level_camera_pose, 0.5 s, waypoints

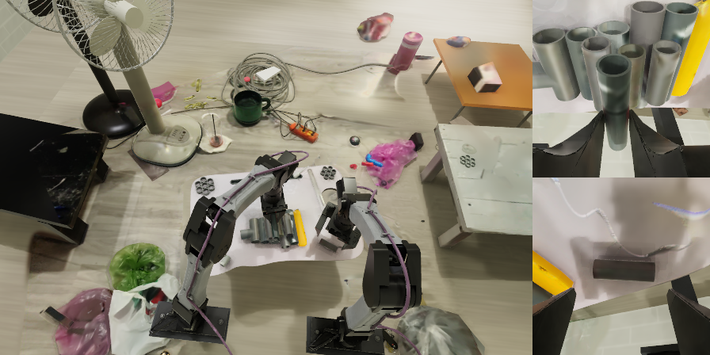R 243 931 369, 1 99 12, 86 5 -50, 86. L 46 887 424, 5 100 4, 99 -5 12, 22. Camera 985, 2 84 55, 100 -2 0
R561733342501599512586505450086 L511722356505600504599495512022

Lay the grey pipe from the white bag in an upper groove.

R560737342501600506586502450087 L512725356503600501599497512000
